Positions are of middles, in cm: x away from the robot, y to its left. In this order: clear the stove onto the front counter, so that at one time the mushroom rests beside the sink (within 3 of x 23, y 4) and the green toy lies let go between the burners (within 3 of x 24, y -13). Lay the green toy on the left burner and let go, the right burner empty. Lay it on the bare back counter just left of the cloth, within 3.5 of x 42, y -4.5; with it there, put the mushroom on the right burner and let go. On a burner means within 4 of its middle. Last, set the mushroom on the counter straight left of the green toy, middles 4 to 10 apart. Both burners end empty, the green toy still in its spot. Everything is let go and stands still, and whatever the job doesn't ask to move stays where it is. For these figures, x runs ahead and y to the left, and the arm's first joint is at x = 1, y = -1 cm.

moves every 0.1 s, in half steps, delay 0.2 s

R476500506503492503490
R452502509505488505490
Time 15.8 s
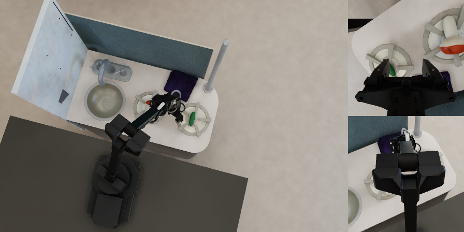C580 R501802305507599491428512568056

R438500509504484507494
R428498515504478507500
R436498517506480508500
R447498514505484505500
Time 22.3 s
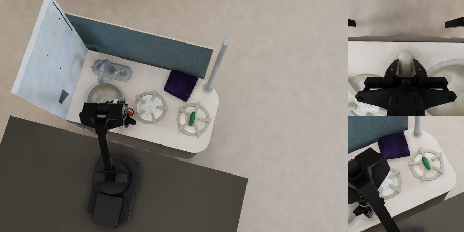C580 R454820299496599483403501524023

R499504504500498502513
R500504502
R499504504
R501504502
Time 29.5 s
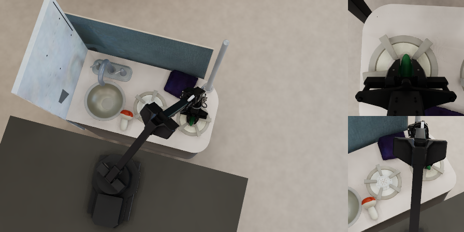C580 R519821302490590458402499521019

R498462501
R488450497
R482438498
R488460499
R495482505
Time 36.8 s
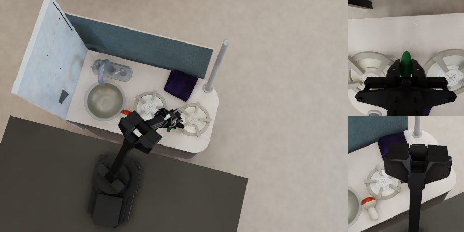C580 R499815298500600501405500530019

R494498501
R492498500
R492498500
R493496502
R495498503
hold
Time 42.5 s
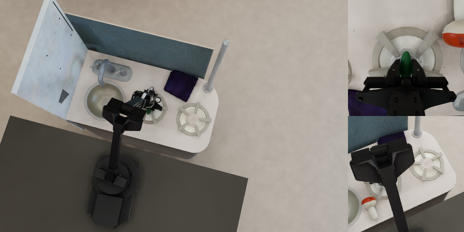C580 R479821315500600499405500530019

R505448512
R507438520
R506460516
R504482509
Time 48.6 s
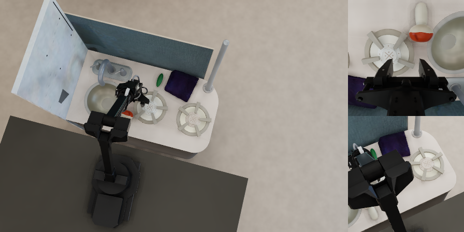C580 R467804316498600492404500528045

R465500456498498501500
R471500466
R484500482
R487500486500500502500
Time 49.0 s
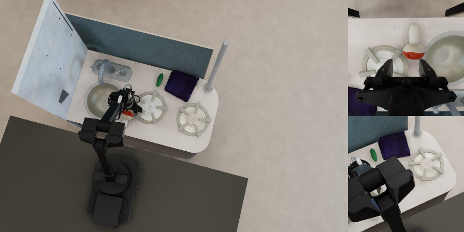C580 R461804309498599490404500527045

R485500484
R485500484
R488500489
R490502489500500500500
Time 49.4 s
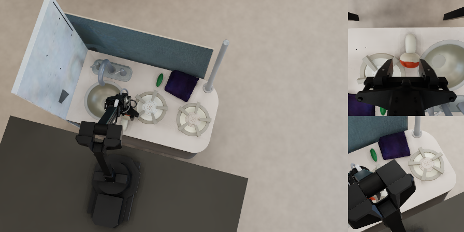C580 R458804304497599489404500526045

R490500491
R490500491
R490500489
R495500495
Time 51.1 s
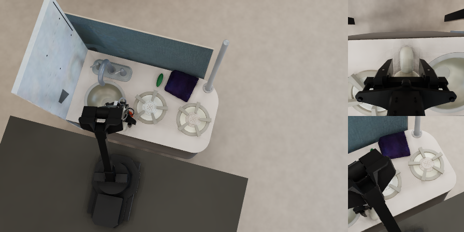C580 R455819300496599489404500528045

R504510501500500500466
R504506501500500500466
R504504499500500500480
R506504499500500500488
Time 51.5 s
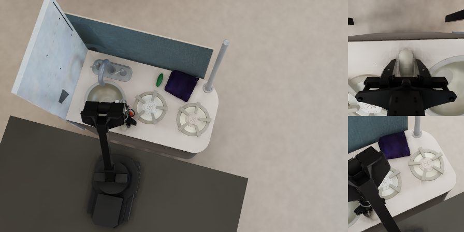C580 R455822300496599488404500528028

R506504499498500500488
R504504499498500500489
R504484499
R504462499
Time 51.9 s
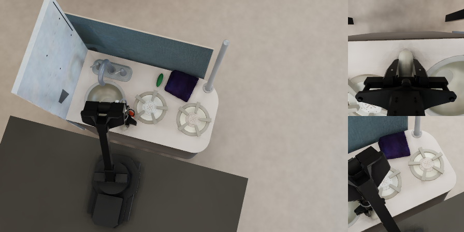C580 R455822300496599488404500528023

R512448501
R521442507
R516464504
R512488501
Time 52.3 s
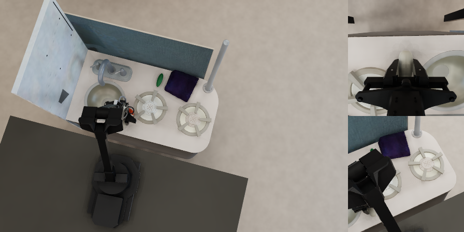C580 R455816301496599488404499527023

R509496496
R509496498
R507498498
R507498498
R506498499
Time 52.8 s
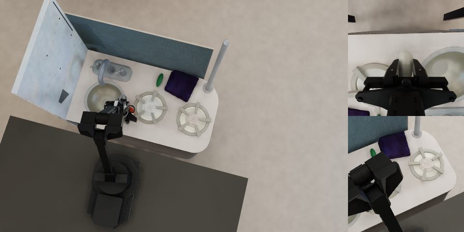C580 R456813302496599489404499527023

hold
hold
hold
hold
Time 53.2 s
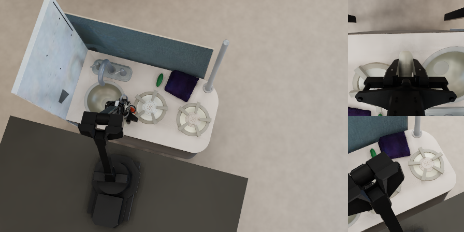C580 R457812302497599489404500528023

R527498498502502500490
R555498495
R573498495504506499490
R577500496507508498490
R575500496505508497490
R573498495505508497490
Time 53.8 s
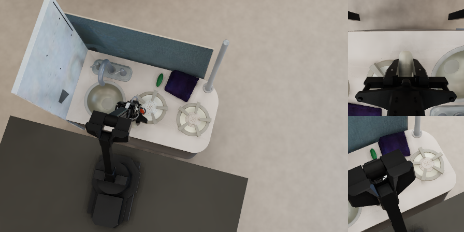C580 R467812300496599490404499526023

R577498498506508499490
R577500498506506499490
R577500498505508497490
R575500496504508499490
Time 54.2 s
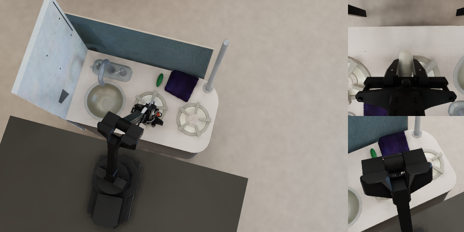C580 R479812299498600493404500527023

R575502496504506499490
R576504492504508499490
R574502493504508499490
R574502493504508499490
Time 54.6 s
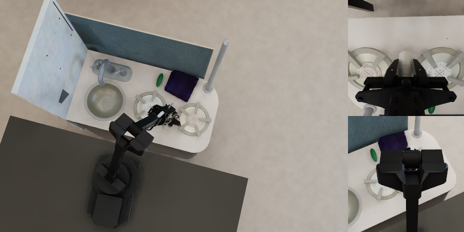C580 R495811299500600497404501528023

R573512495504508501490
R571522495504506501490
R563524495502506500490
R536540496500506500490
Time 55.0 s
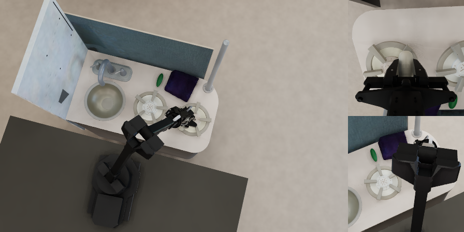C580 R511811298501600500404501529023

R515556498
R502544499
R500524500
R503510503502502500524
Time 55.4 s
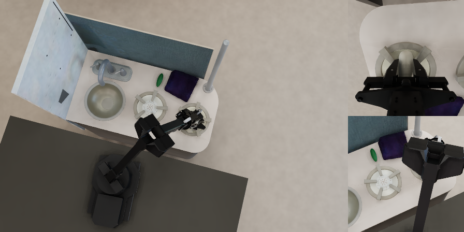C580 R517818297500600499405500531023

R503506503502502500524
R503506503502502500515
R503504505
R501506504
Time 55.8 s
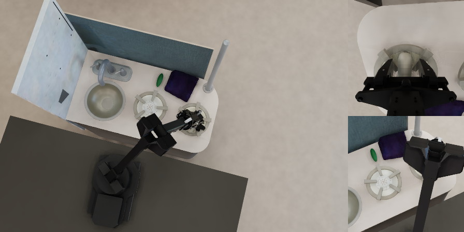C580 R518820297500600499405500531044

R500506502
hold
R501484504
R501468504
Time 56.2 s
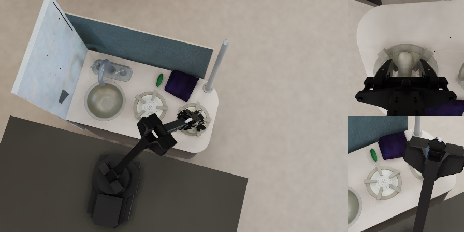C580 R518820297500600500405500531045

R503446505
R503424505
R502426507
R502434507
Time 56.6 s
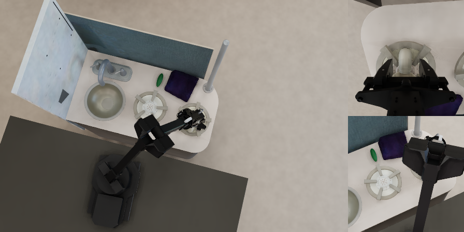C580 R518814297499600499405499531045

R501462504
R501486502
R498496500
R498496500
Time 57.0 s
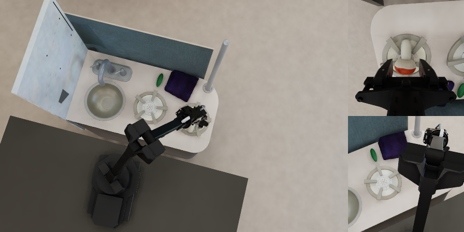C580 R519804298500600500405500531045

R498498500
R498496500
R498496500
hold
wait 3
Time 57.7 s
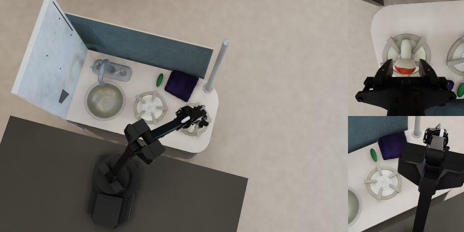C580 R519804298500600500405500531045

R498520501500502500500
R495542503500504500500
R495560503498506500500
R492578500497506503500
R492552500
R492540500
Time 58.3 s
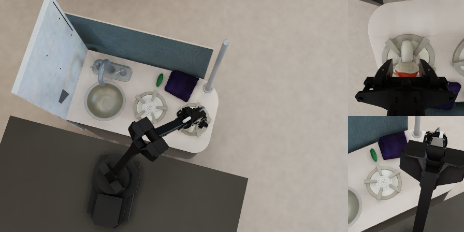C580 R519811298501600501406500535045

R497542503
R495536503
R496524501
R497512503500498500466
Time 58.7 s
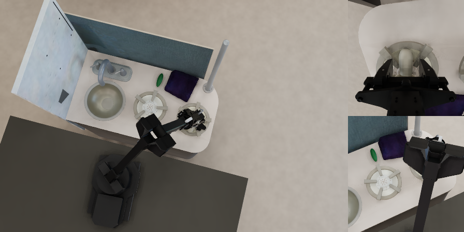C580 R518818297500600500407500536045

R499506504500498498466
R497506503500498500479
R497506503500500500487
R497506503500498500488
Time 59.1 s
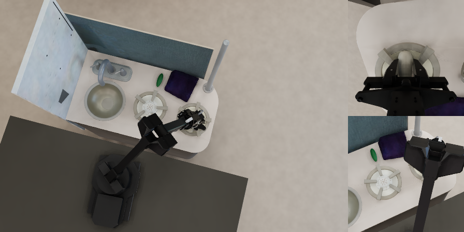C580 R518820297500600500407500536024

R498506501500498500488
R498486501
R497466503
R493448511
R489438518
R493460513
R494484509
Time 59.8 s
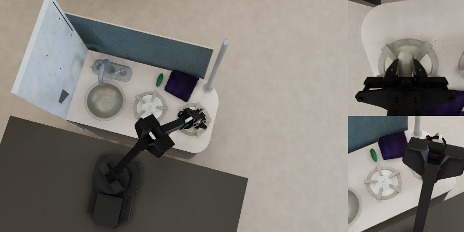C580 R519815298500600500407500537023

R493494504
R492496506
R492496506
R492494506
R495496503
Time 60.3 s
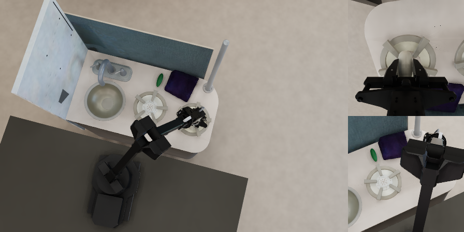C580 R519812299501600501407500538023

hold
hold
hold
hold
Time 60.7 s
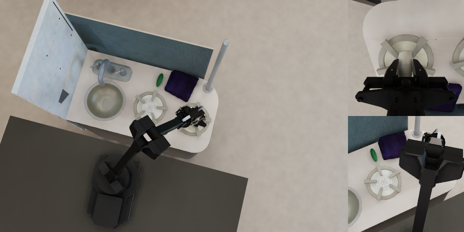C580 R518811299501600501407500537023

R478500521498498500490
R457498541498496500490
R463498532498492501490
R463498534500492502490
R457500541498494500490
R448498553498492500490
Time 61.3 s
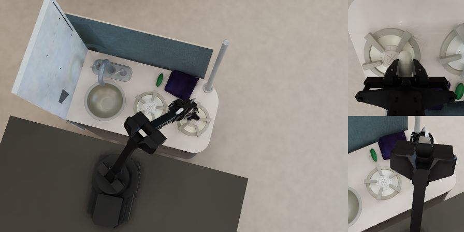C580 R512811305500600500407500536023

R460498537500492500490
R464500536500492500490
R456500543
R446500551498492500490
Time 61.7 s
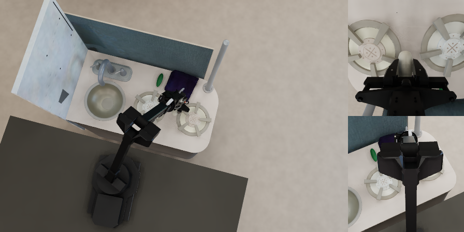C580 R503811313499600498406499533023

R462500538498490500490
R464500538498492500490
R456504543498496501490
R446504551498492501490
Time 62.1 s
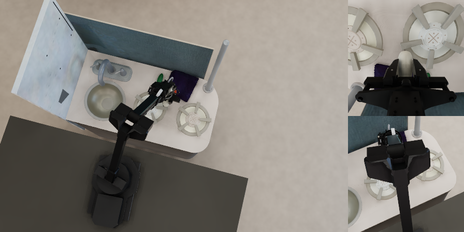C580 R494810321499600498405500531023

R461504534498492501490
R460504536500494500490
R455504542498496501490
R446504553498492501490
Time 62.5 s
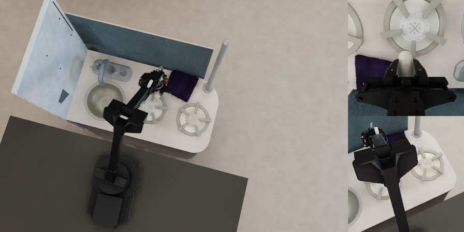C580 R487809329499600497404500527023

R460506536498494500490
R462522530498494500490
R460536536
R457542539498496501490
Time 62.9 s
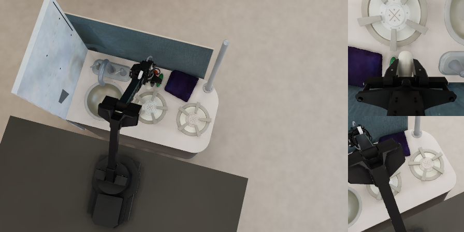C580 R478810338499600497403500525023

R470554523498494501490
R486566507
R498550500
R502528499
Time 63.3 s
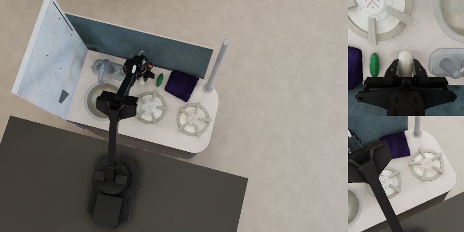C580 R471816344498600495403500522023

R503510503500500500518
R503506503500500500518
R502506500500502500512
R502506500
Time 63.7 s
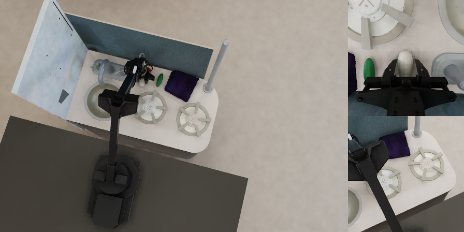C580 R471822343498600494402500522033

R502506500
R502506500
hold
R502478500
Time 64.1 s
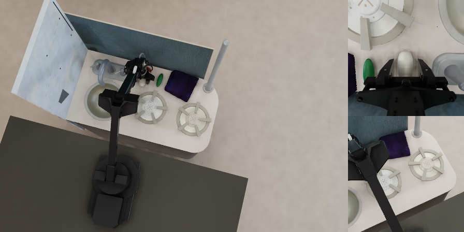C580 R471823343498600494403500523040

R502456500
R502426500
R501400502
R501406502
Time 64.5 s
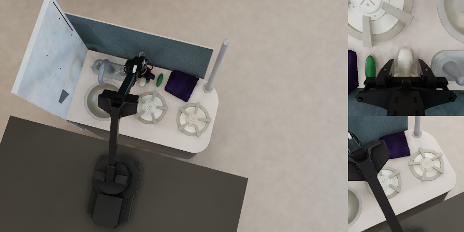C580 R471820344498600494403500523040

R502420500
R500456498
R500484500
R500496498
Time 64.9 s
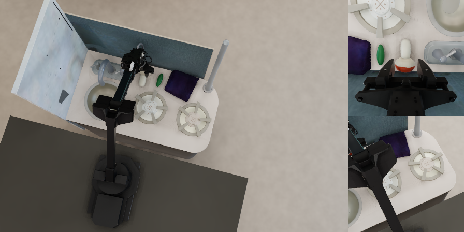C580 R471802345498600495403500523040

R501496496
R501498496
R500496498
hold
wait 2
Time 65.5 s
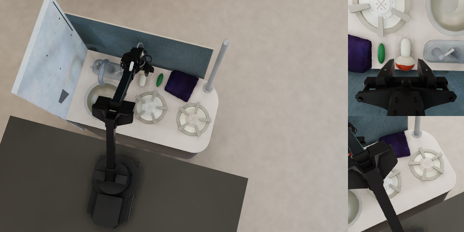C580 R471801345498600495403500523040

hold
hold
hold
hold
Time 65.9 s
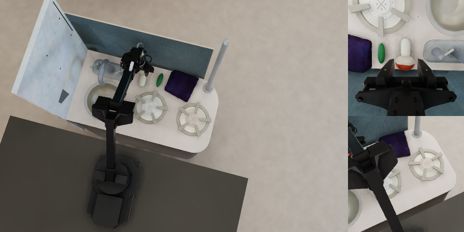C580 R471801345498600495403500523040

hold
hold
hold
hold
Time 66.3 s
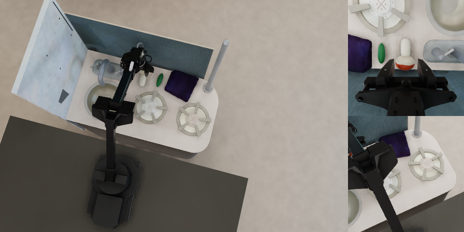C580 R471801345498600495403500523040

hold
hold
hold
hold
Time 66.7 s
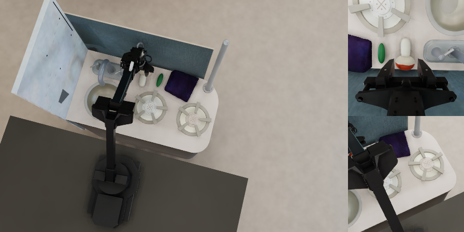C580 R471801345498600495403500523040

done
